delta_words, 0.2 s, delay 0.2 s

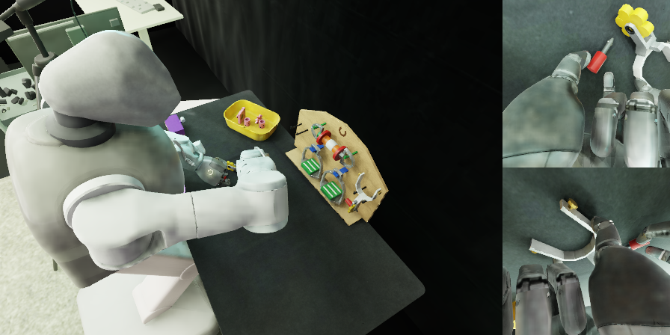R 3 909 696, 0 100 -1, -44 -1 -90, 70, tips -59 -57 202, -58 -142 201, -27 -79 96, -7 -82 91, 12 -87 82. L -119 900 681, 28 78 56, 90 0 -44, 34, tips -52 73 195, -51 116 195, -26 79 97, -7 82 92, 11 86 82. Camera 926, 0 78 63, 100 0 0

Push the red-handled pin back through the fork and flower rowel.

R tipaway 0 close 43t500500500i500500500 L right 2 down 10 away 4 ccw 1 close 1t500499500i500500500m500500500l500500500
